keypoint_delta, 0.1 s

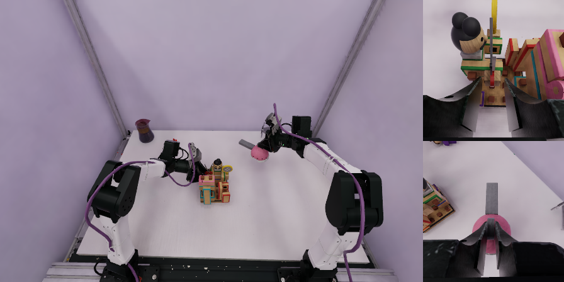R 218 621 596, -70 40 59, 64 -2 77, 11. L -26 717 493, 97 24 0, 1 -5 -100, 35. Camera 825, 0 71 70, 100 1 0

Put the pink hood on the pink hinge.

R484465474489498480471498467 L493486500502496508502491499
